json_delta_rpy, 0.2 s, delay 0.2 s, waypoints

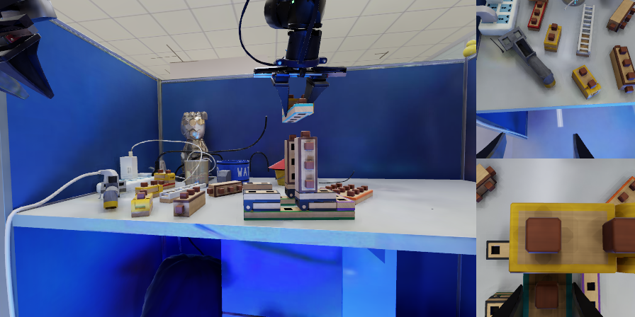R 400 -136 201, 49 0 -87, -1 -100 -1, 31. L 263 275 212, 75 -17 -64, -22 -98 0, 45. Camera -54 -23 124, 100 1 -4, 1 -100 -1

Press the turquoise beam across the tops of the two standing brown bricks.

{"right": {"position": {"x": -5.6, "y": -2.9, "z": -11.5}, "rotation": {"roll": 0.4, "pitch": -0.8, "yaw": -0.6}, "grip": 0.19}, "left": {"position": {"x": 0.2, "y": 0.1, "z": 0.1}, "rotation": {"roll": -0.1, "pitch": 0.2, "yaw": 0.0}, "grip": 0.52}}
